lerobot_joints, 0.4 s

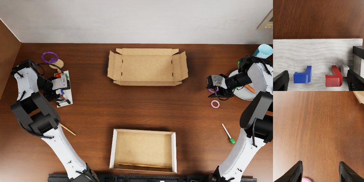R joints -18 131 109 -80 -33 -113, 404 -285 85, -1 58 -82, 100 3 0, 45. L joints 34 144 125 -76 15 106, 410 466 31, 5 -28 -96, -96 -29 3, 69. Camera 42 55 868, 42 2 -91, 2 -100 -1
{"right_j1.pos": -17.9, "right_j2.pos": 131.4, "right_j3.pos": 108.6, "right_j4.pos": -80.3, "right_j5.pos": -32.6, "right_j6.pos": -113.4, "right_grip.pos": 47, "left_j1.pos": 33.6, "left_j2.pos": 144.0, "left_j3.pos": 124.9, "left_j4.pos": -76.3, "left_j5.pos": 14.8, "left_j6.pos": 106.2, "left_grip.pos": 73}

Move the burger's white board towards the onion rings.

{"right_j1.pos": -17.9, "right_j2.pos": 131.4, "right_j3.pos": 108.6, "right_j4.pos": -80.3, "right_j5.pos": -32.6, "right_j6.pos": -113.4, "right_grip.pos": 47, "left_j1.pos": 33.6, "left_j2.pos": 143.9, "left_j3.pos": 124.9, "left_j4.pos": -76.3, "left_j5.pos": 14.8, "left_j6.pos": 106.2, "left_grip.pos": 31}
